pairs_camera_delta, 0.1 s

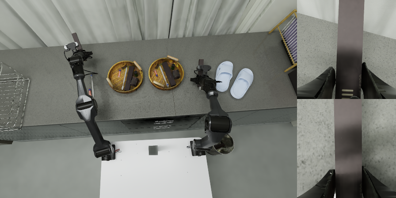R 345 -138 1070, 7 -28 96, 100 7 -6, 28. L -443 -300 1063, -23 -46 86, 94 -33 7, 27. Camera 1017, -3 -33 -94

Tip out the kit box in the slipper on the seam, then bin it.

R: position x=-2 y=-15 z=-8 rotation rx=+10.4 ry=+0.9 rz=-1.3 grip=-3 | L: rotation rx=+0.1 ry=-0.1 rz=+0.0 grip=-2
